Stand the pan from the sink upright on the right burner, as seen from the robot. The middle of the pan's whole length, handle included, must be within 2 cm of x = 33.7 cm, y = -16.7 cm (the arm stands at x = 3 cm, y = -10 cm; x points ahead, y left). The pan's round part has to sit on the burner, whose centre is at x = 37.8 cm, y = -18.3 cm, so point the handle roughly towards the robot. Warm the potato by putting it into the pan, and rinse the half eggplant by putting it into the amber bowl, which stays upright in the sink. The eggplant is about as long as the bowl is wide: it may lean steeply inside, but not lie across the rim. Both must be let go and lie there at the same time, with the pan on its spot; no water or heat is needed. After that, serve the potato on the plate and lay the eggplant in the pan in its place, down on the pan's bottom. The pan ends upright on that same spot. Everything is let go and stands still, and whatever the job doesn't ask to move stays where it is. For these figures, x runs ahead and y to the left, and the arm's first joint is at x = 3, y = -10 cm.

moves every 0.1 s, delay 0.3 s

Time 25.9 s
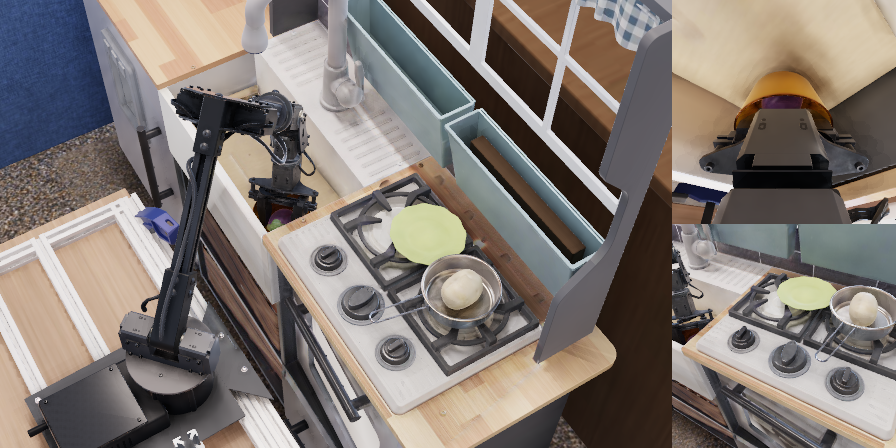C553 R474798470492592460404504528040

R500488500501501500500
R500477500
R500467500
R501451497501502499500
R503439495501503499500
R509431492502503499500
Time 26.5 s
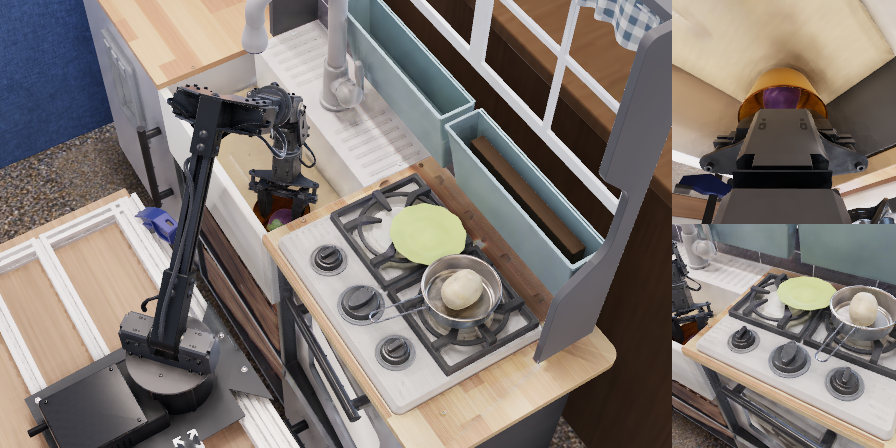C553 R474791471493593463404504528040

R514431488503503499500
R532449476507510497500
R545467465510515494500
R554483455509516494500
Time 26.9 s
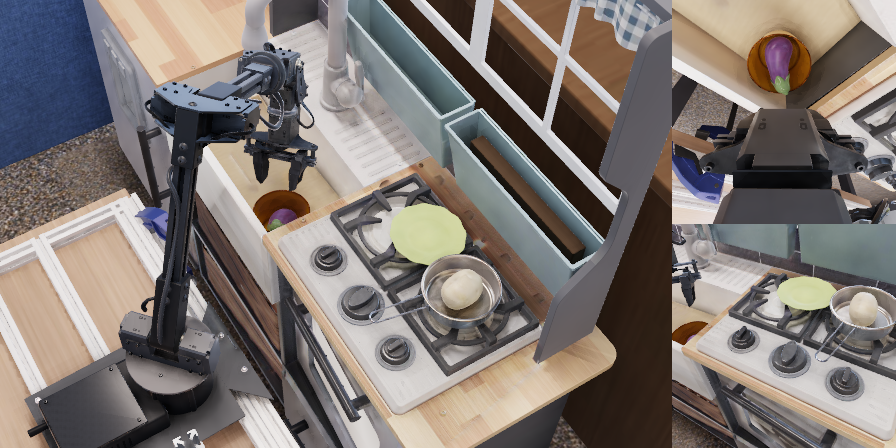C553 R476766468492593464405504530040

R556491454509514495500
R556495453508514495500
R557495453508514495500
R556495452508514495500
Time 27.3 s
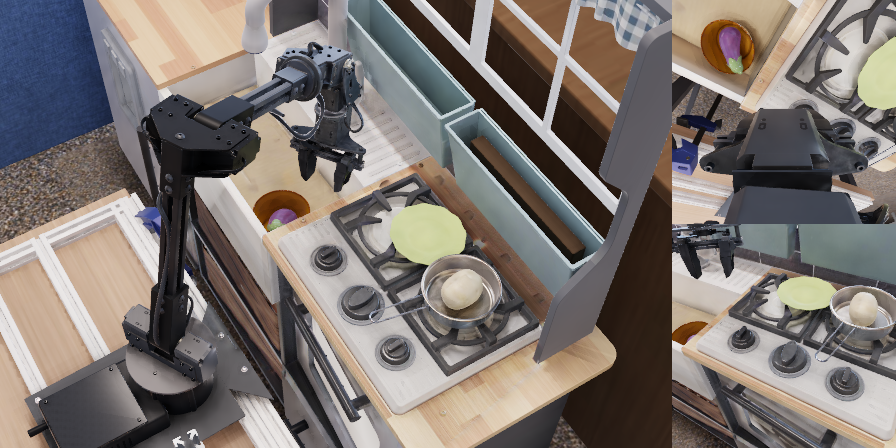C553 R496757454493597478412504546040

R555495452508514495500
R550497457508515496500
R545498464509515496500
R530505476506510497500
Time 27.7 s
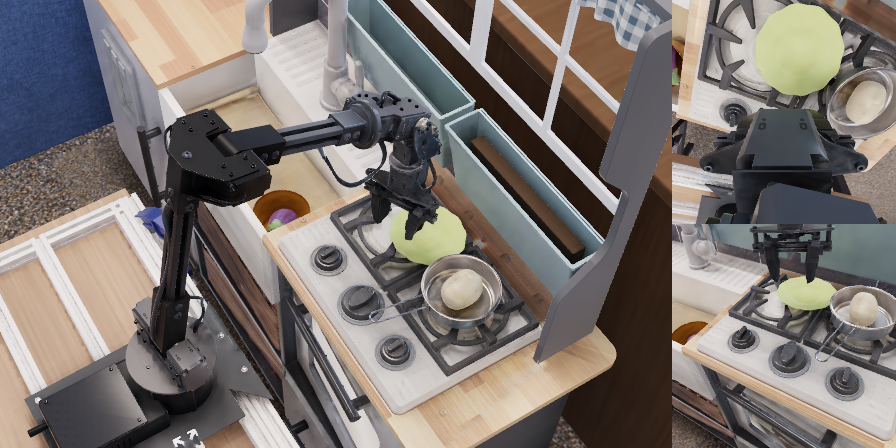C553 R518756436497599489420504561040

R517509485504506498500
R506507494502503500500
R502502498
hold
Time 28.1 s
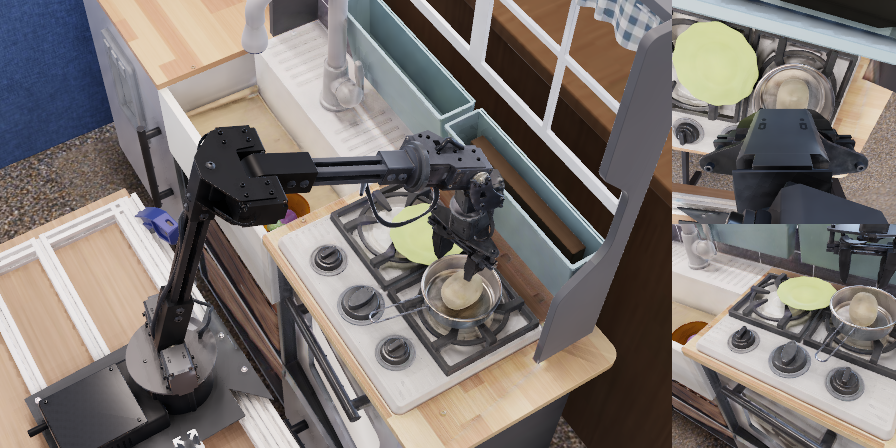C553 R531757426501600498430502572040

hold
R500512497500508500513
R499525494500515500513
R499527494500511501507
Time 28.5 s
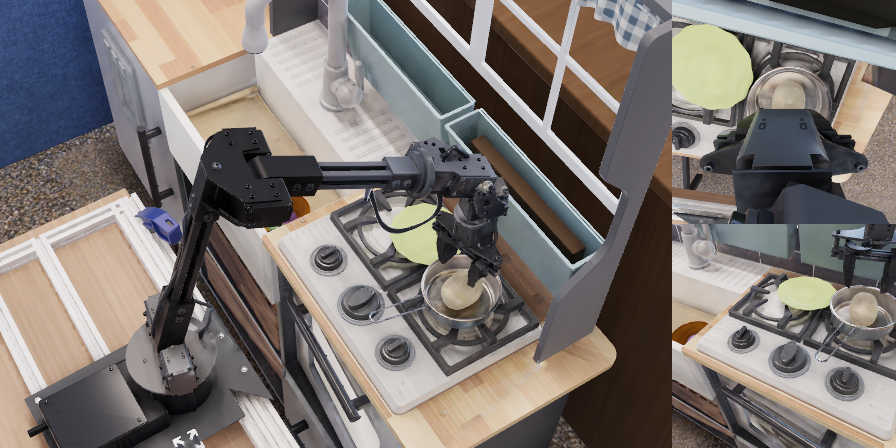C553 R531758426500600499430501572040

R497524496500504502500
R499518498
R498515499
R498509499
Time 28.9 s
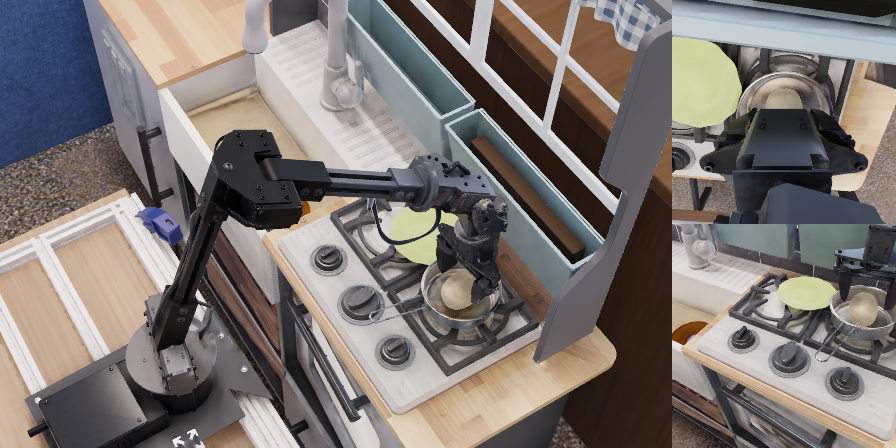C553 R533766425502600499438502578052

R499503499
hold
hold
R499500499500501500494
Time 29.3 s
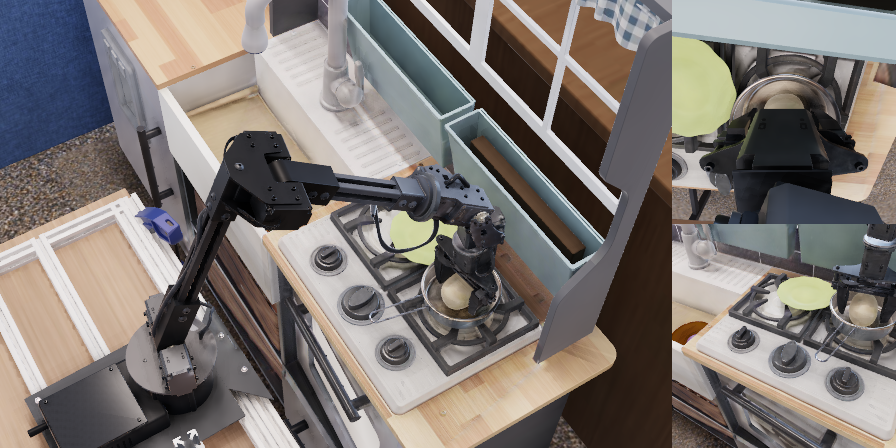C553 R532769425502600499438502578052

R499500499500501500494
R500501499500501500488
R500500499500501500488
R499501499500501500488
R499501499500501500488
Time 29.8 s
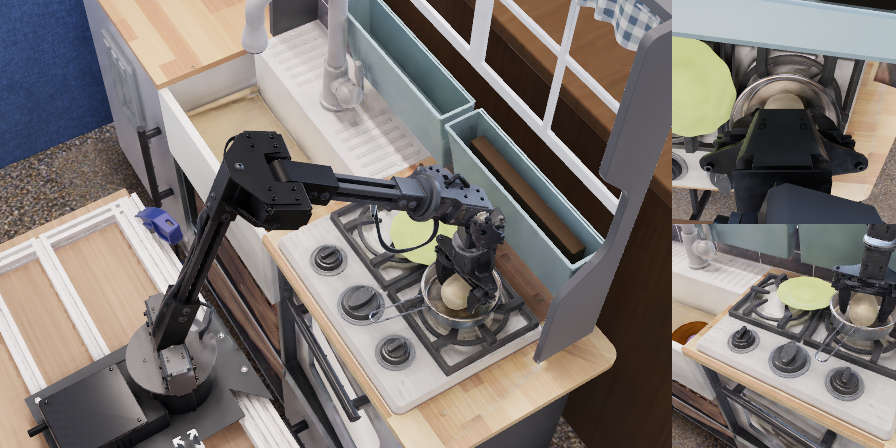C553 R532769425502600499438502579043

R499500500500501500488
R500500500500501500488
R500500499500500500504
hold
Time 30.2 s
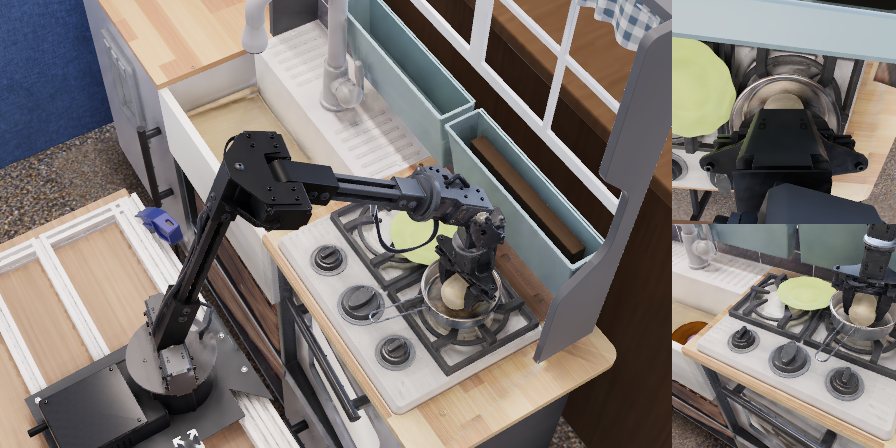C553 R532769425502600499439502579036

R499493500
R500486501
R498474509
R495464517
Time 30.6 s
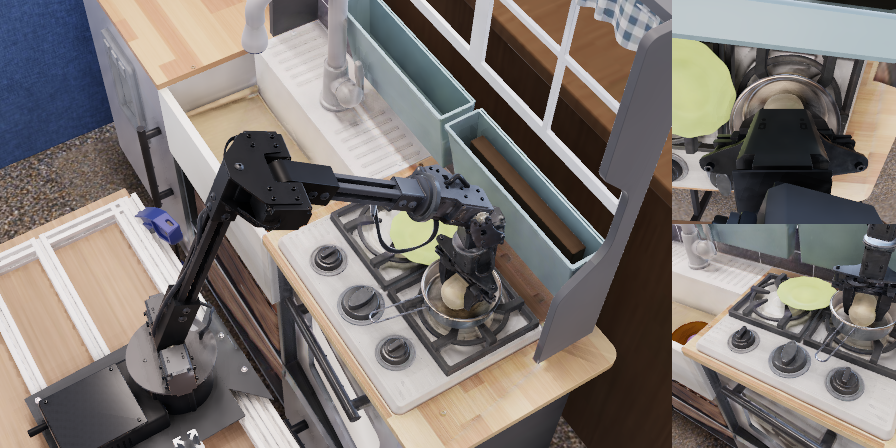C553 R532769425502600499439502579036

R490470537
R481482555
R478499554500497500500
R481509545
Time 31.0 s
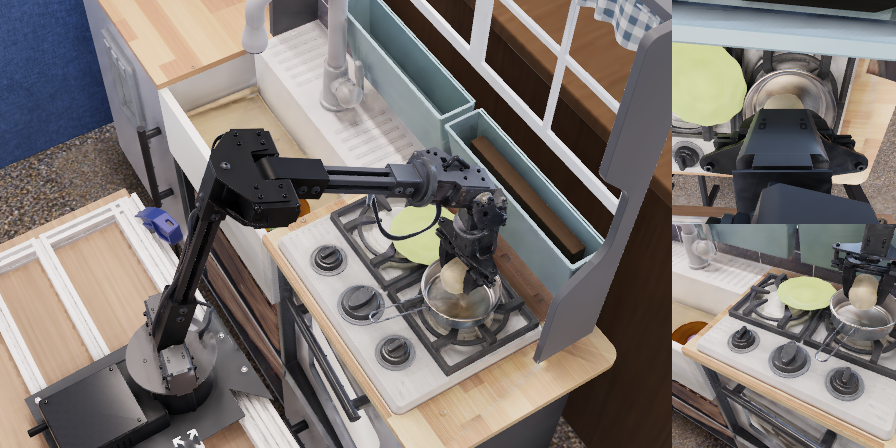C553 R531759430502600499442502582036

R489516525
R495517510
R498510503
R499503501
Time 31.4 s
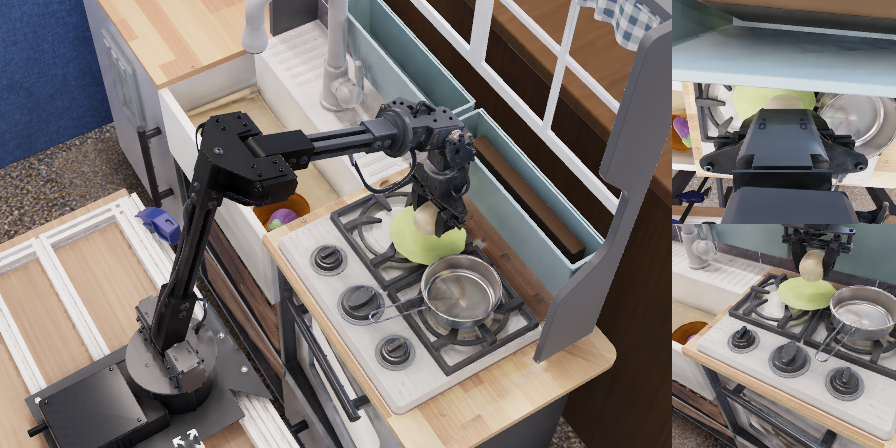C553 R524761447501600499440501580036

hold
hold
hold
hold
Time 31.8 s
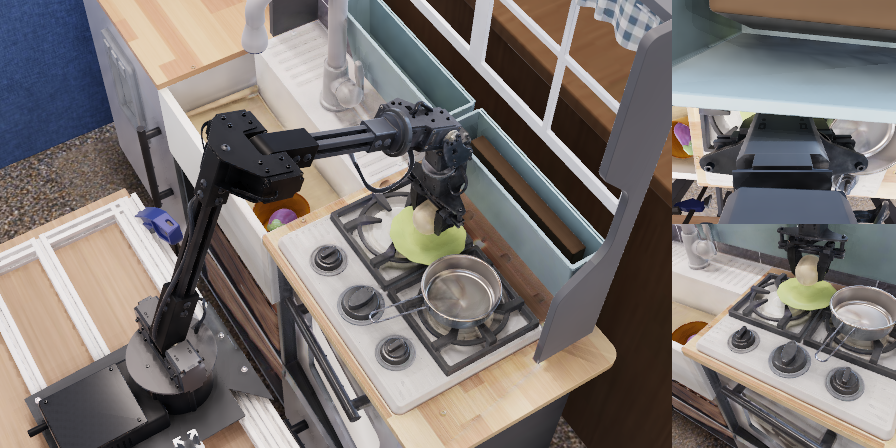C553 R524763448502600500440501580036

R496509500
R494517500
R495518499
R497516499
R499508500
R499503500
R498502500
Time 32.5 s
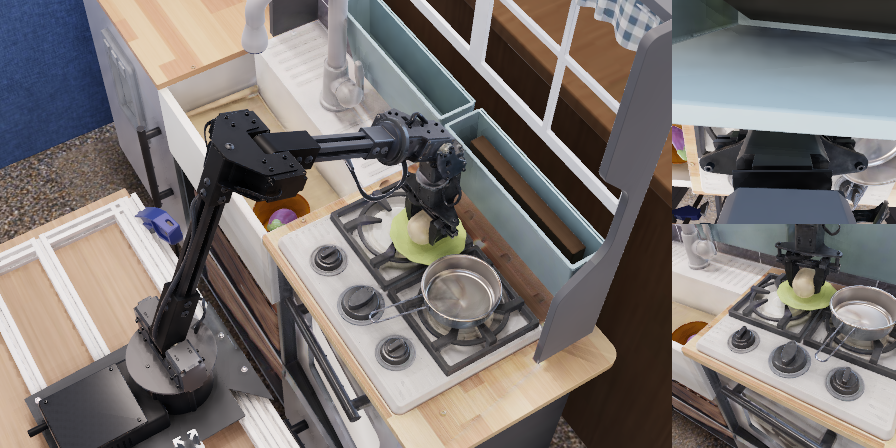C553 R523769448503600500440501580036

R499502499
hold
R498502500
R498502500
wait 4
R499501500500500501515
R499501500500500501515
R499501500500500501510
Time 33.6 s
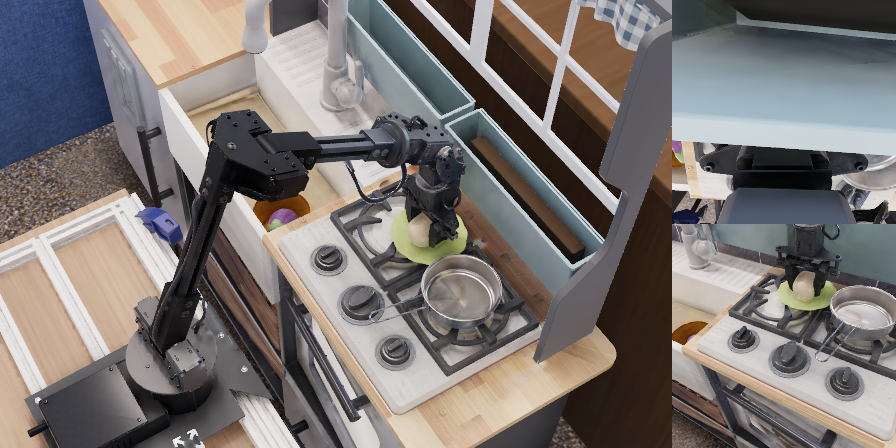C553 R523769448503600501440501580036

R501498501
R501498500
R501498500
R501497501
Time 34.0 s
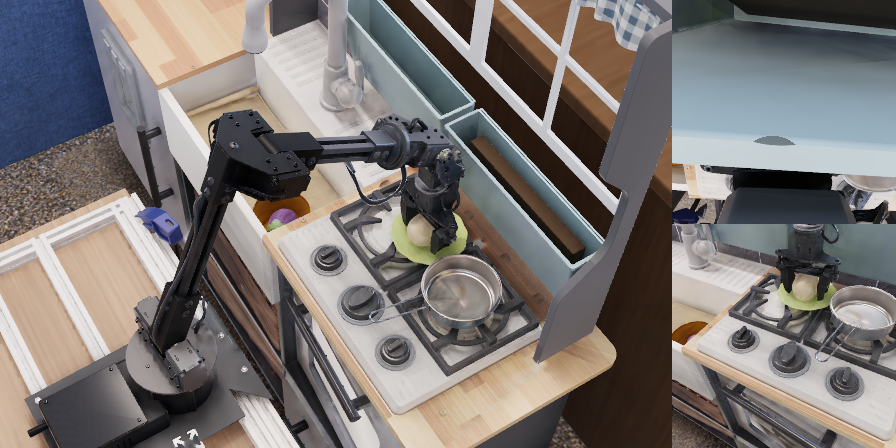C553 R523770447502600500440501580050

R501497501
R500498501
R501498501
R501497500
R501498500
R501498501
R501497501
R501498500
R500492501500499500500
R500486501500498500500
R499478503499497500500
R496471504499496501500
R480471514498489503500
R463474522495482505500
R449483530494478506500
R444491532494479506500
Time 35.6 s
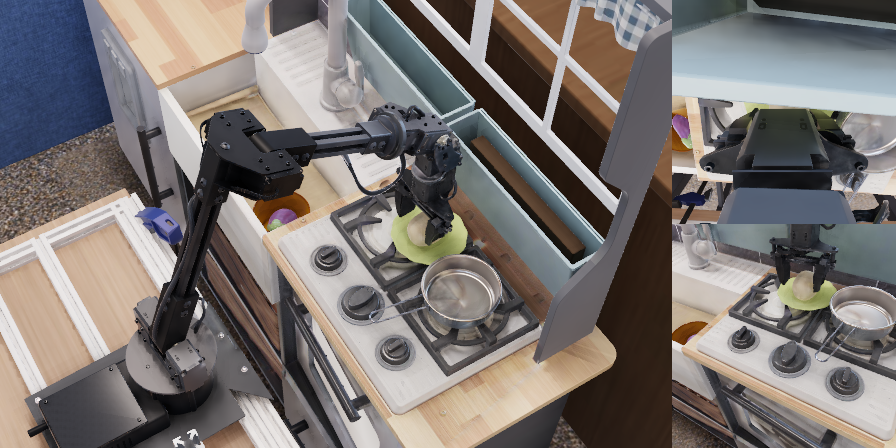C553 R518763448497600496436501577050

R442495531494479506500
R442496531494479506500
R445506529493478507500
R448517528492477508500
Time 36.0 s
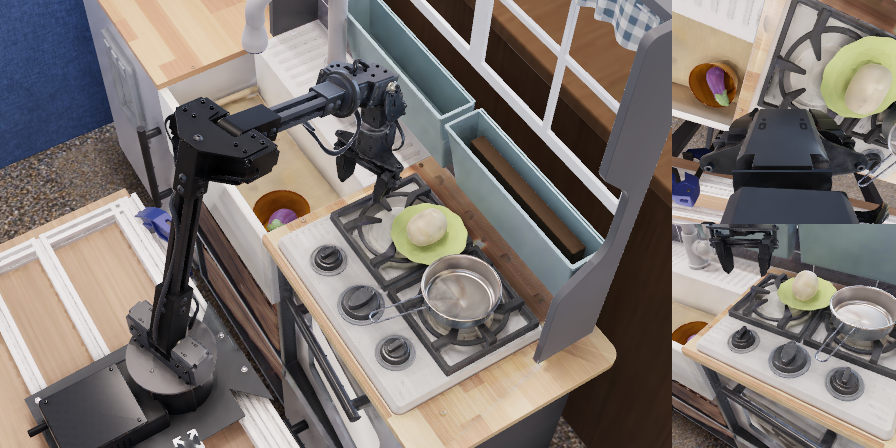C553 R497759461491599486416500555050

R463539520494486506500
R477554513498493503500
R490555506
R496548501
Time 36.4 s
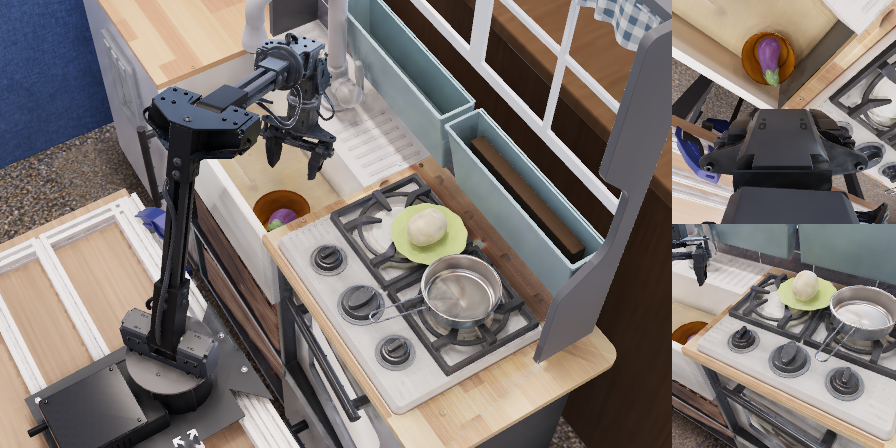C553 R475767470488595471405497531050

R498534500499499501500
R499523500
R500510501
R500502502
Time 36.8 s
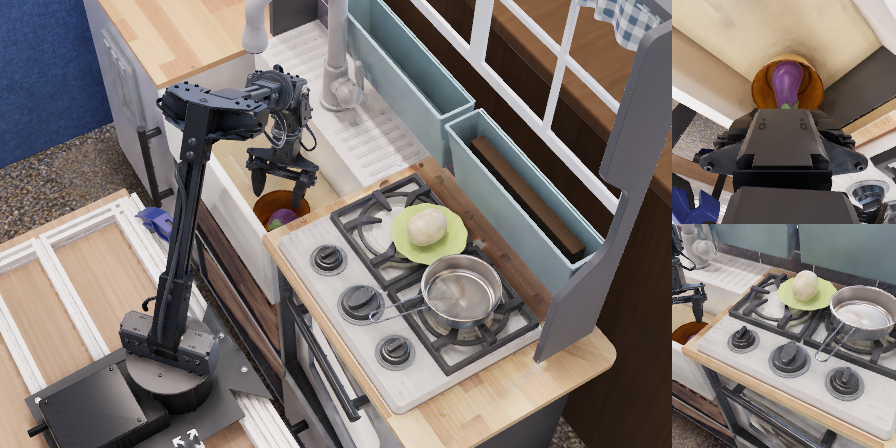C553 R474786471488595471404496529050

R501498502
R501498502
R501498503
R501498503
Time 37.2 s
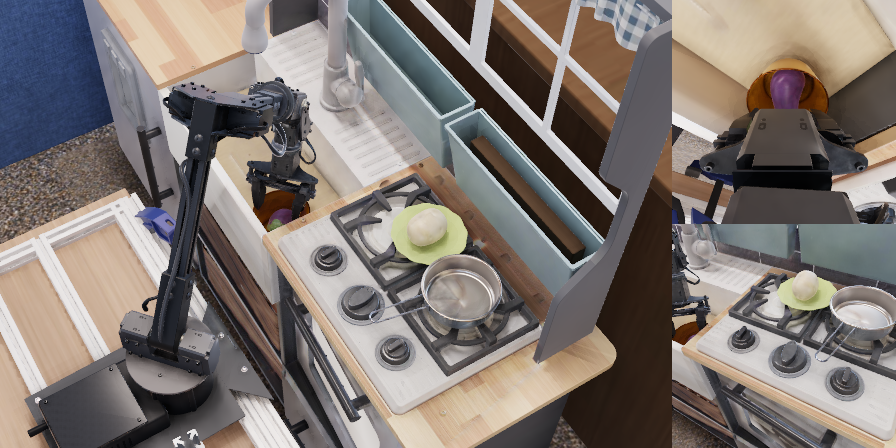C553 R473789471487595470404496529050

R501498502
R501498502
R501498503
R501498503
R501498502
R501498502
R501498503
R502507502501498498494
R503516500500497496494
R502517498500497497491
R501513497500498499495
R501510497
R500510497
R501505498
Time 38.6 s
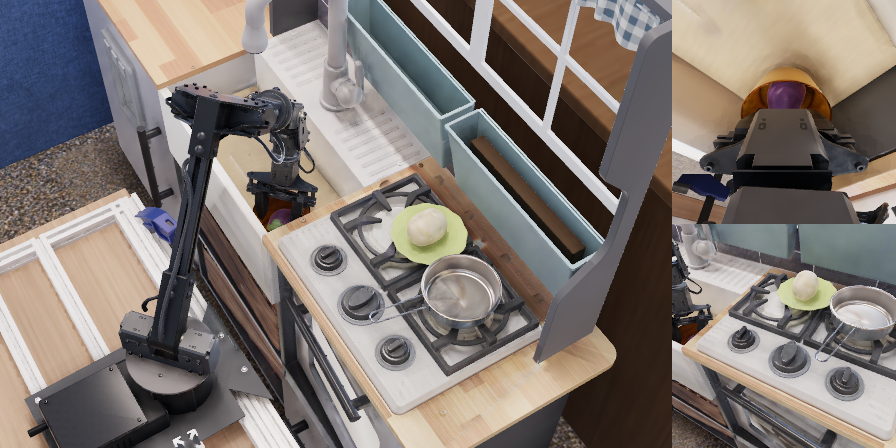C553 R473795471491595470403499526040

hold
R502499501
R502499502
R502499502
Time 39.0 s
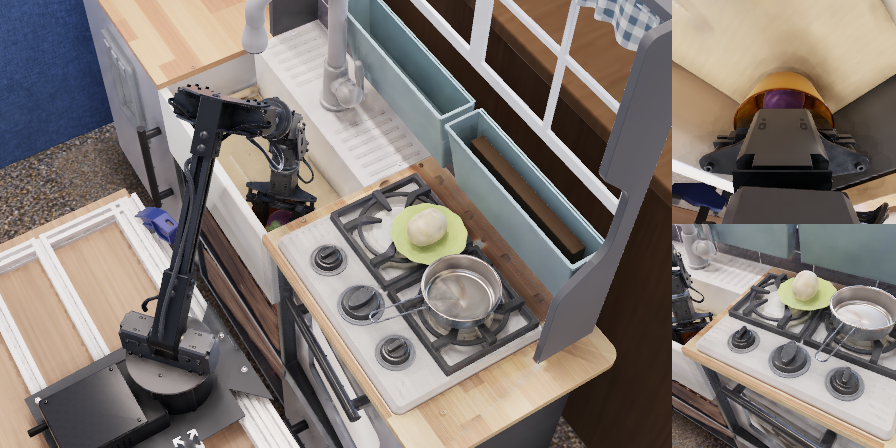C553 R473798470491595470403499526040

R501499501
R501499501
R502499501
R502499502
hold
R501499501
R501499501
hold
R502499501500499499494
R501499501501500500494
R500499501501500500488
R501499502501500500488
R501499501500500500488
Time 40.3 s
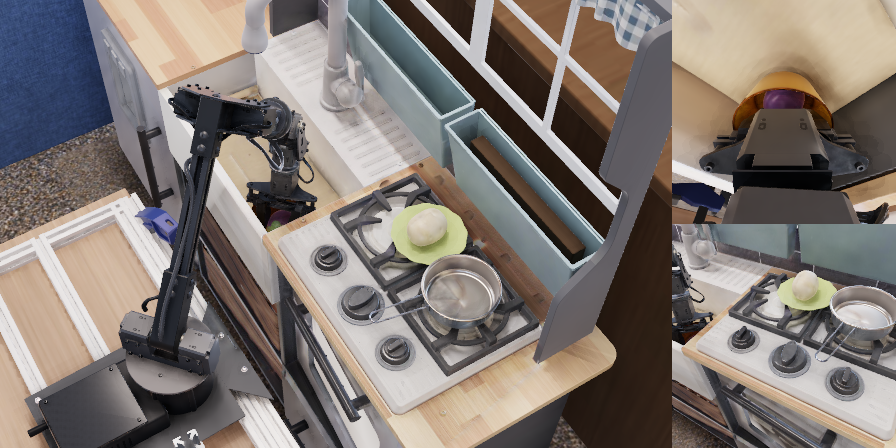C553 R473798469491595470403499525035

R500500500500500500494
R500500500500500500494
R500500500500500500494
R500500501500500500504
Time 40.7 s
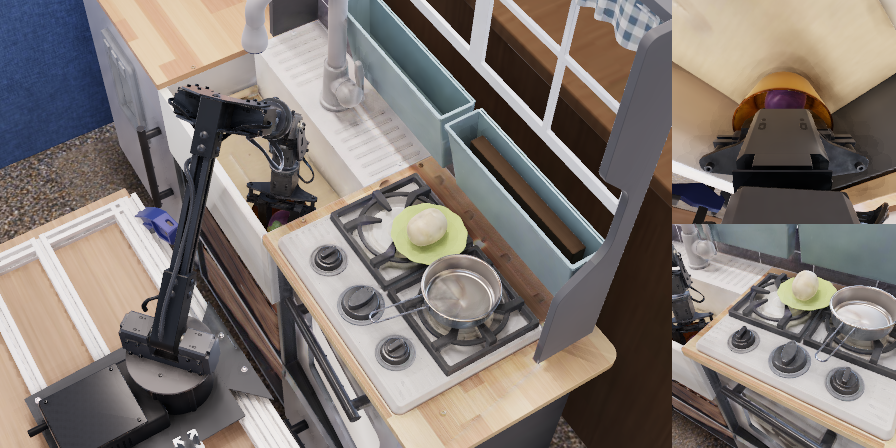C553 R473798469491595470403499525034

R500494501
R500488501
R501479502
R501470504
R502454504504506498500
R503442505507511496500
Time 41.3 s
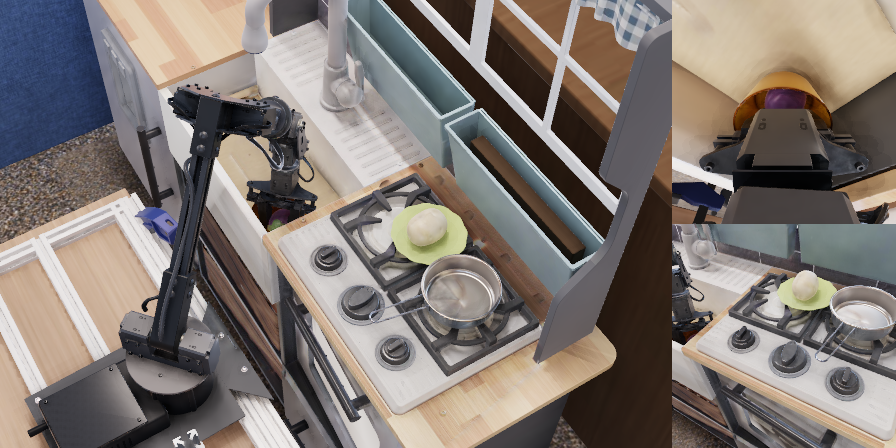C553 R474796470491595470403499525034

R505432504511517494500
R507431502513521493500
R518438490513522494500
R531446478513523494500
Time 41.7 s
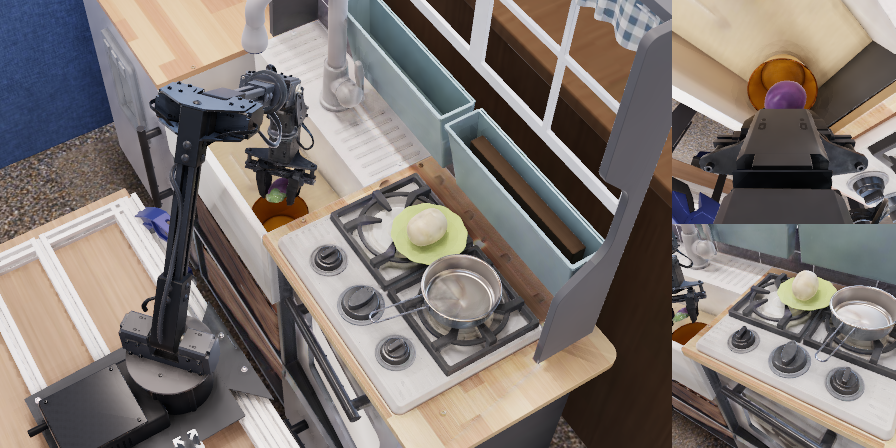C553 R474775472494598479407502537034

R543468463510521495500
R549485456508516496500
R552495453507515497500
R552498453507515497500
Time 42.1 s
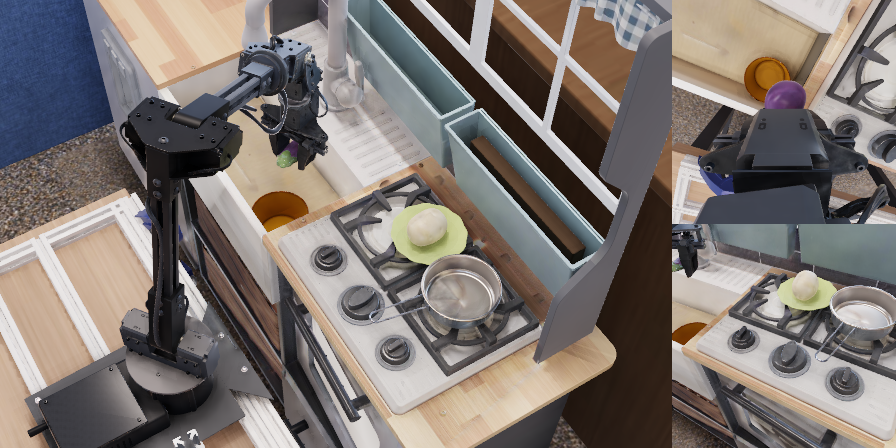C553 R484755465498600496422501563034

R552497453507515496500
R552497453507515496500
R552497452507515496500
R552497452508515496500
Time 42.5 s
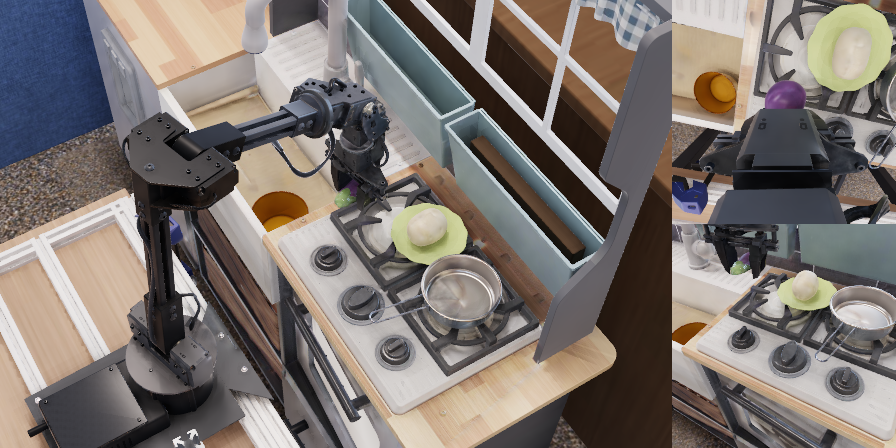C553 R505755447502600504434499575034

R545506459507513497500
R538513465505511497500
R522517480502506499500
R510517490501503499500
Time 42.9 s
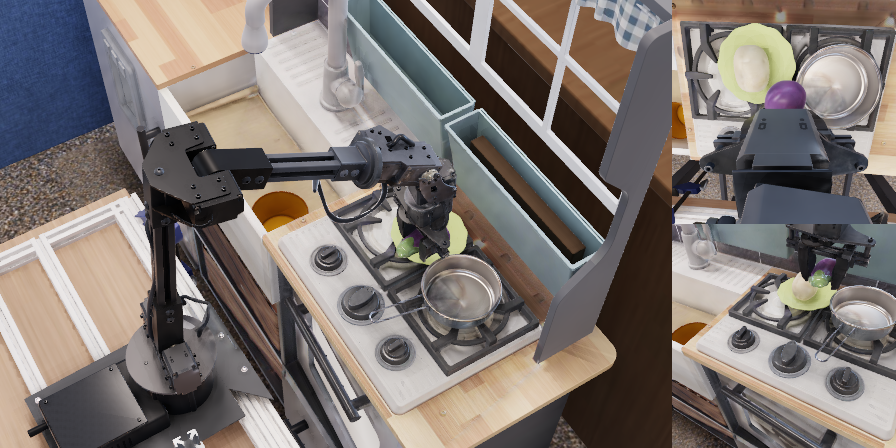C553 R524756430508599512448494585034

R503509497
R501501499
hold
hold
